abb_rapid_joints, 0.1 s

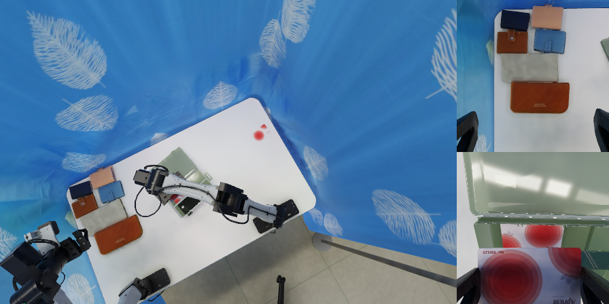R joints 48 134 124 -82 -3 31, 295 25 95, -6 1 -100, 28 -96 -3, 84. L joints 13 76 99 -85 6 11, 268 356 321, 48 0 -88, 1 -100 0, 98. Camera 106 -144 1192, 20 -9 -97, -46 -89 -1
T_ROB_R: MoveAbsJ [47.5,133.8,124.0,-82.1,-2.8,31.1], vmax, fine, tool0;
T_ROB_R: g_MoveTo 83.8;
T_ROB_L: MoveAbsJ [13.2,76.3,99.0,-85.0,6.1,11.3], vmax, fine, tool0;
T_ROB_L: g_MoveTo 98.2;

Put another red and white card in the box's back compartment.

T_ROB_R: MoveAbsJ [48.0,135.0,119.9,-79.2,-2.0,33.2], vmax, fine, tool0;
T_ROB_R: g_MoveTo 80.9;
